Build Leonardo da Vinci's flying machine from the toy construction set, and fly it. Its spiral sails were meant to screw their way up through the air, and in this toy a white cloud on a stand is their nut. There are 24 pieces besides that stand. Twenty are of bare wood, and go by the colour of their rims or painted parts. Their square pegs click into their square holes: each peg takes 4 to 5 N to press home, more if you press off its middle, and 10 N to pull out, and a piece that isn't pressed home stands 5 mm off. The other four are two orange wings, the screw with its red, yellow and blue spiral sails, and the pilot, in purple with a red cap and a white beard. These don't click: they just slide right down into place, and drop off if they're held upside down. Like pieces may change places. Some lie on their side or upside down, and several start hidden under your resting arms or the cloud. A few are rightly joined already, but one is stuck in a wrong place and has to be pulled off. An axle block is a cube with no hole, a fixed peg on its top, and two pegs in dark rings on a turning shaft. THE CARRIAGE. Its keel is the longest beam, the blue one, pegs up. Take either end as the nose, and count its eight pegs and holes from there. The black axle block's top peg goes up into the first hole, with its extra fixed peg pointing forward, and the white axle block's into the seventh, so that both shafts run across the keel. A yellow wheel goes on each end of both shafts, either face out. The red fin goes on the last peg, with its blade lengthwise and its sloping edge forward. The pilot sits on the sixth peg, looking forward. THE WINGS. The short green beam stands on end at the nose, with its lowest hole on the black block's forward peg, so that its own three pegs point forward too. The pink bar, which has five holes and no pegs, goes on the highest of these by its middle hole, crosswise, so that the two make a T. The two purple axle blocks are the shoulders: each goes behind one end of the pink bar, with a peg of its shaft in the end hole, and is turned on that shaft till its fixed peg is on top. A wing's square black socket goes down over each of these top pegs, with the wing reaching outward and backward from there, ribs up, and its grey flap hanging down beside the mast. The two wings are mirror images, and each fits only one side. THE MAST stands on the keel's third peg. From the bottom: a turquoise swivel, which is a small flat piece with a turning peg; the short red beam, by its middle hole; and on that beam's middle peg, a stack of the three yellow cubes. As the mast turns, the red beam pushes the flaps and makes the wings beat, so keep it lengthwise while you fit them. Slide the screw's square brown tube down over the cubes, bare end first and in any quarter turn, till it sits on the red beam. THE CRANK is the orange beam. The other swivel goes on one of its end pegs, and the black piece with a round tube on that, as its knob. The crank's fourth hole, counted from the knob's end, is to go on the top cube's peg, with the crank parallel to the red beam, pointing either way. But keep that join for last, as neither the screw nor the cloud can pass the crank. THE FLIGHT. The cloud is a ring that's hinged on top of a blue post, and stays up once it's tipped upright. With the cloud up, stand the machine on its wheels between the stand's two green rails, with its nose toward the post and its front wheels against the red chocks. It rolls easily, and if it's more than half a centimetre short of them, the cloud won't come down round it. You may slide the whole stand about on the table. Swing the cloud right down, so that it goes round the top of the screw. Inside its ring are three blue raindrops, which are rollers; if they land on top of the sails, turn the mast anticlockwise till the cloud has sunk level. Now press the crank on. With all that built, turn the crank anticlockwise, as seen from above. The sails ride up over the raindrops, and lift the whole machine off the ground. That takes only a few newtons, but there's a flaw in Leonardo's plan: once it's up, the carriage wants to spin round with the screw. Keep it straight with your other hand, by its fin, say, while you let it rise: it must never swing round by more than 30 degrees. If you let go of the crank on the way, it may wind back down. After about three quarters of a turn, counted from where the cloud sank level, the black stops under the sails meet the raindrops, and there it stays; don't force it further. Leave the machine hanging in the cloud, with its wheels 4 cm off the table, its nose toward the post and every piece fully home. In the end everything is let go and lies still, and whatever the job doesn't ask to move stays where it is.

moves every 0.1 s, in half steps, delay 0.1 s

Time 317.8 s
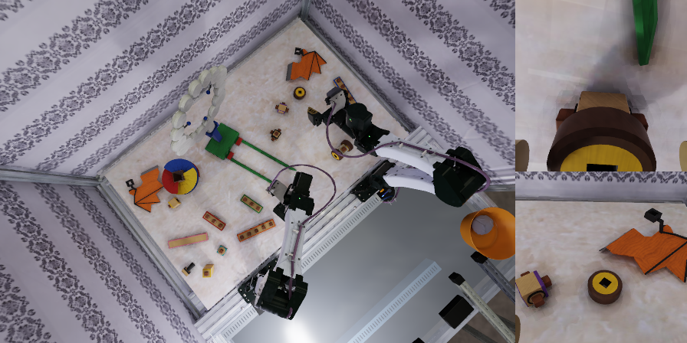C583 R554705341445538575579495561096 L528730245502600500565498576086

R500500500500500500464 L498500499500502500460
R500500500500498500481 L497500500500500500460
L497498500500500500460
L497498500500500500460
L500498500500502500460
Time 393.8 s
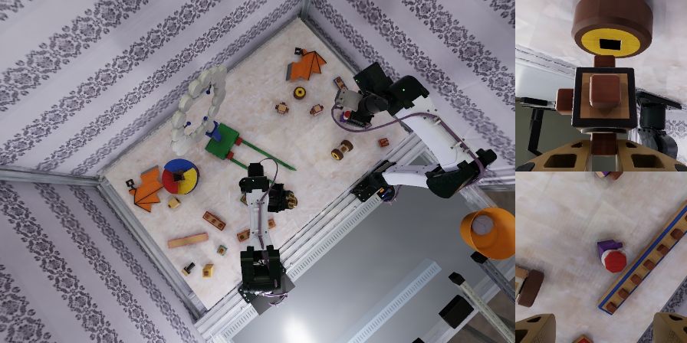C583 R583695325497598521532481593055 L531717245578560485511511599013

L498496496494498498490
L498496496494498498490
L500496494494498498490
L498496496494498498490
L500496497495498496490
L500498497
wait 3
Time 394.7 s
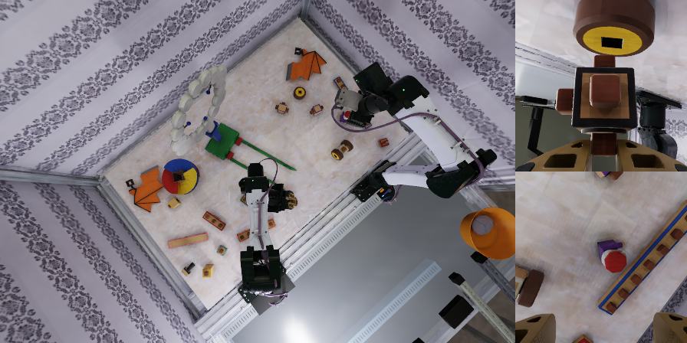C583 R583695325497598521532481593055 L531717245579559485510512599013

L503506500
L507514501
L507518498494500498490
L507520495
L507520495
L505518497
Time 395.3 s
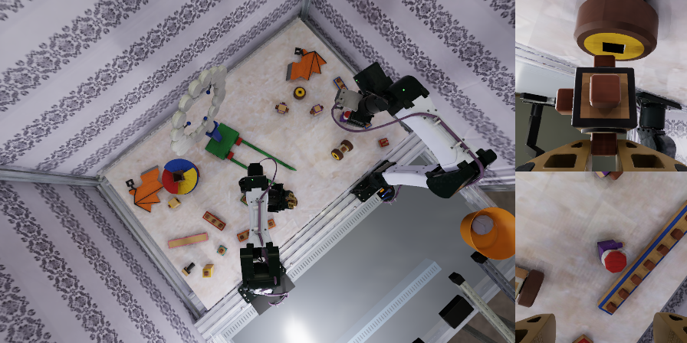C583 R583695325497598521532481593055 L531718245580558484510514599013

L504520495
L504524495
L504524495
L505522497
L502518501
L499514504
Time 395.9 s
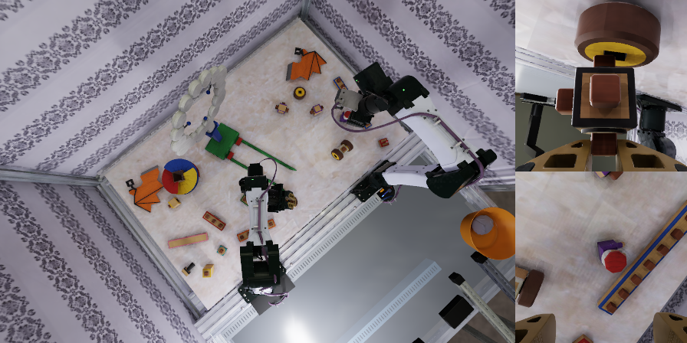C583 R583695325497598521532481593055 L532719245580558483510515598013

L496512507
L494508508
L492510509502502504490
L491510511
L488510511502502507490
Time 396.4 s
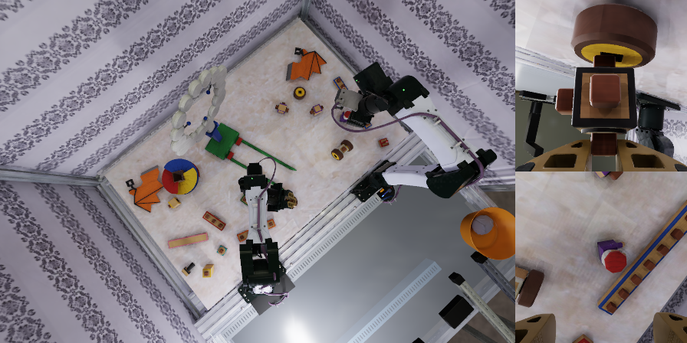C583 R583695325497598521532481593055 L531719246581557483510515598013

L487510510500502506490
L486510507500502506490
L487510503499502507490
L490510499498504506490
L493510499498504506490
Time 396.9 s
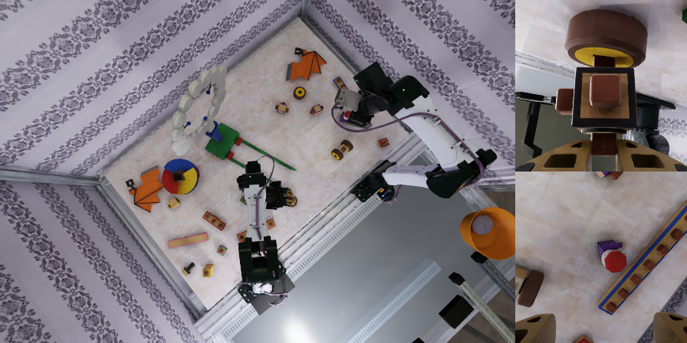C583 R583695325497598521532481593055 L530719248581557485509514599013

L491510498498504506490
L493510496498502506490
L493508496499502507490
L493510496498502506490
L493508496499502507490
L493508496499502507490
L493508496499502507490
L493510496498502506490
L493510496498502506490
L493508496498502506490
L493508496498502506490
L493508496498502506490
L495508496498502506490
L495508496498502506490
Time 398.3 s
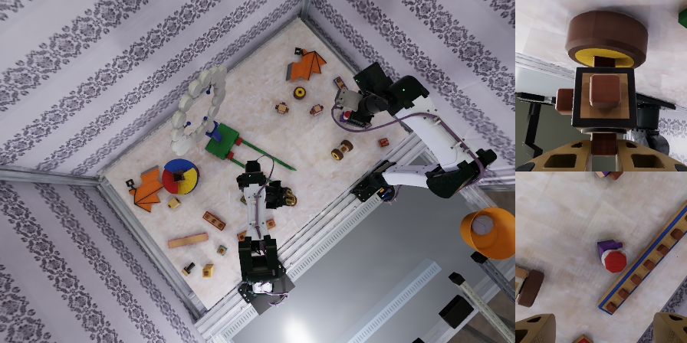C583 R583695325497598521532481593055 L530720248580557484510514599013

L495506496
L495506496
L497506497
L497506497
L497506497
L497504497
L497504497
L497504497
L497504497
L495512496501502508490
L493518496503504513490
L492522494506506515490
L491526492510506519490
L492526491513506522490
L491530489515506526490
L489528491514506527490
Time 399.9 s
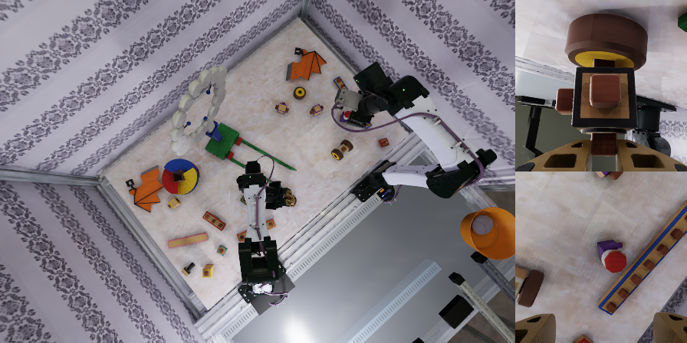C583 R583695325497598521532481593055 L530720247580559485510512599013

L489528491514506527490
L491528492514506527490
L492528491514506527490
L492528491514504527490
L491526492512504526490
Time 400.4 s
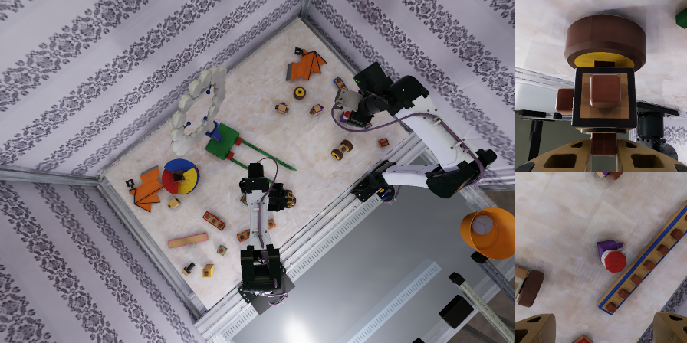C583 R583695325497598521532481593055 L530721246576564487511506599013

L494524495509502521490
L493522496507502519490
L493522496506502518490
L493524496507502516490
L484538494503502521490
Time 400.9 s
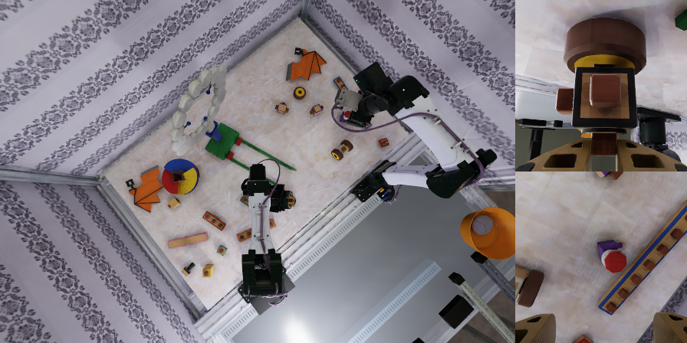C583 R583695325497598521532481593055 L530721246573567488512504599013

L479552490502504525490
L473562488501504530490
L468572486500506534490
L469572487500506534490
L469572487499506536490
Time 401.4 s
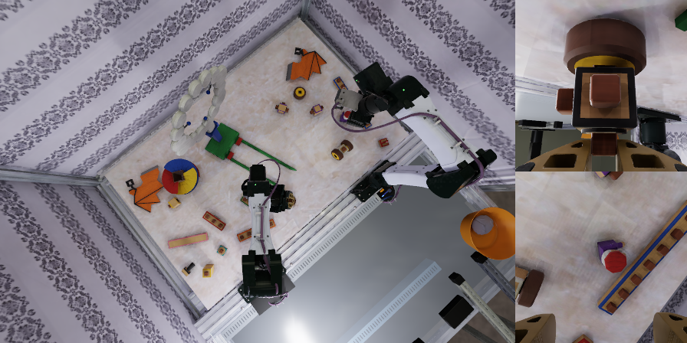C583 R583695325497598521532481593055 L530721246573567489512504599013

L481550492502504525490
L490530497504502517490
L497516500507500511490
L503502503506500505490
L503502503506500505490
L503504503506500505490
L502506501508500506490
L502506501508500506490
L502506501508500506490
L502504501508500506490
L502506501508500506490
L500506503506500505490
L502506501506500505490
L502506501506502505490
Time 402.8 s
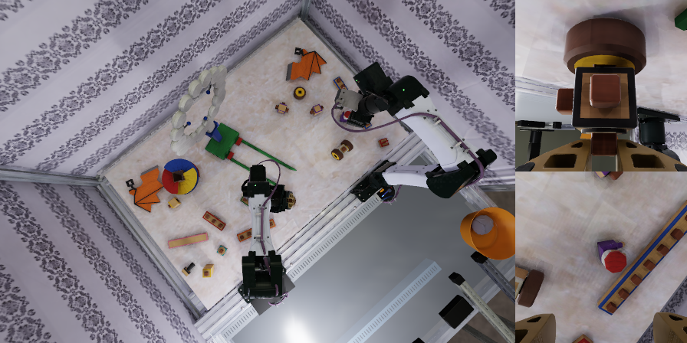C583 R583695325497598521532481593055 L530721246573567490511503599013

L502506501506502505490
L500506503505502507490
L500506503505502507490
L502506501506502505490
L503506503506502505490
L503506503506502505490
L502506501506502505490
L500506503506502505490
L500506503506502505490
L500506503506502505490
L500506503506502505490
L500506503506502505490
L503504503506502505490
L503504503505500504490
L502502504
L500502503
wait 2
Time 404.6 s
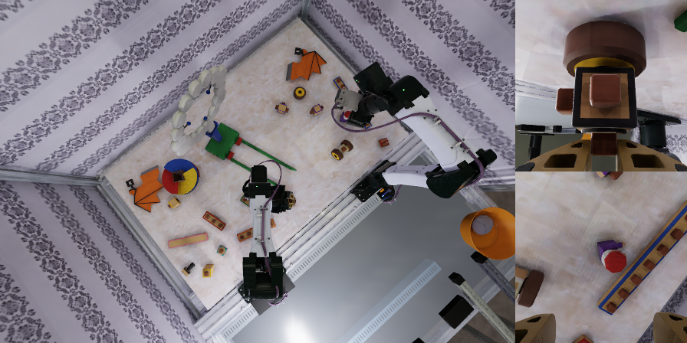C583 R583695325497598521532481593055 L531722246572569490511502599013

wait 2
R500500500500500500531 L500500503503500500524
R500500500500500500531 L500498503503500500524
R500500500500500500516 L500498503503500500519
L504492501
L507490501
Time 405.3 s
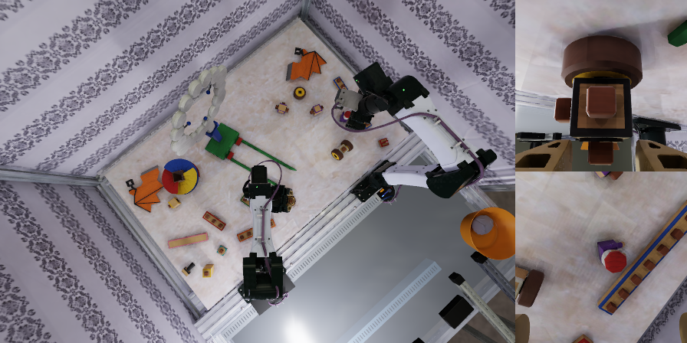C583 R583695325497598521532481593085 L530723246569571491512501599036

L508488499498500493500
R485508511497504500500 L497474500498498493500
R469514524496506502500 L487462503498498493500
R450524544492512504500 L480450502496498492500
R436528558492516506500 L475440502496500492500
R426526563494518508500 L472438502499500492500
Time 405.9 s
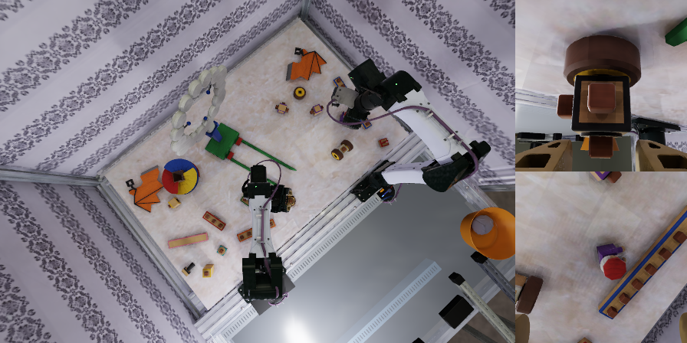C583 R580698329500599517535484592085 L528722247569572491511501599036

R422526562495520509500 L477444496496502492500
R417526561495520509500 L482450493496502492500
R419528560494520510500 L485450493496502492500
R437522541495516509500 L490458494496500492500
R438526539494516508500 L492464494496500492500
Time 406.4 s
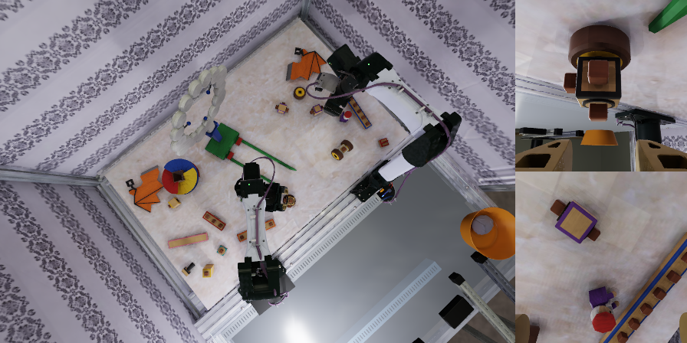C583 R567704342499599512547489588085 L524716248569572491512501599036

R434528541492518506500 L497470495496500492500
R424536551491520505500 L498472496499500492500
R443536531489516501500 L498472499499500492500
R449542520486518501500 L498472499499500492500
R449544520484520500500 L497472500499500492500
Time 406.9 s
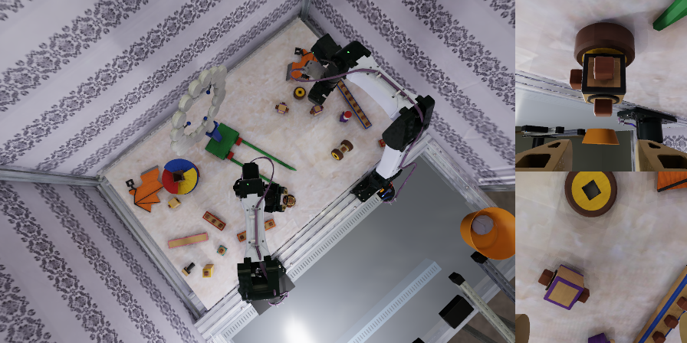C583 R557709353497599512555492583085 L524716247569572490512502599036

R440548531484520500500 L497472500499500492500
R452548517486516498500 L499474502499500492500
R465550504484514497500 L497474500499498492500
R471544497484514497500 L497474500499498492500
R469542503486514498500 L497476500499498492500
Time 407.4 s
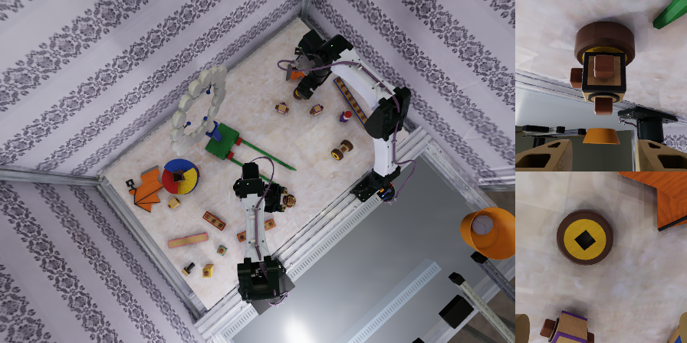C583 R548716361497600509564495577085 L524715247569572490512502599036

R472544500486512498500 L498476499499498492500
R478542492485510496500 L498474499499498492500
R482538487487508497500 L497474500499498492500
R483534486487506497500 L498476499499498492500
R486536486487504497500 L498476499499498492500
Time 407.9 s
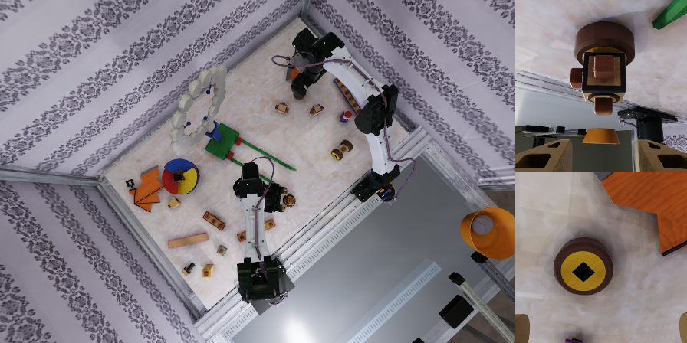C583 R545720363497600507568497573085 L524715247569572490512502599036

R485536487490504497500 L498474499499498492500
R486538486488504495500 L498476499499498492500
R486536486490504497500 L498474499499498492500
R489532485490504497500 L498474499499498492500
R491528482490502497500 L498474499499498492500
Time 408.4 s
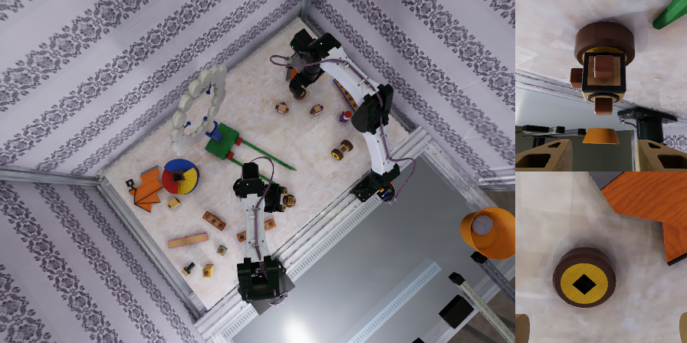C583 R544723364498600506570498572085 L524715247569572490512502599036

R491524482491502498500 L498476499499498492500
R491524482491500498500 L498476499499498492500
R491524482491500498500 L500476500499500492500
R491524482491500498500 L502476501499500492500
R491524482491500498500 L503476503501500493500
